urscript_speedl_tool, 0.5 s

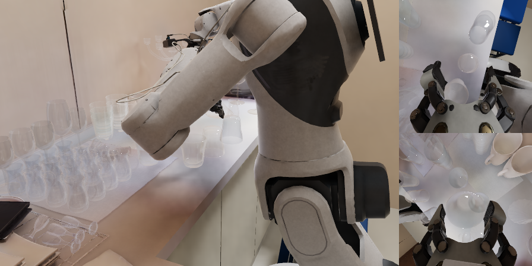R -85 308 1457, -46 81 -37, -40 18 90, 93. L 22 371 1146, 17 76 63, 98 -7 -18, 94. Camera 509, 0 35 94, 100 1 0

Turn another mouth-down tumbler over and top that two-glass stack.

speedl(in_tool([-0.011, 0.034, 0.004, -0.14, -0.11, -0.14]), a=5) # right
rq_move(122) # right
speedl(in_tool([-0.004, 0.013, 0.028, 0.04, -0.20, 0.08]), a=5) # left
rq_move(54) # left
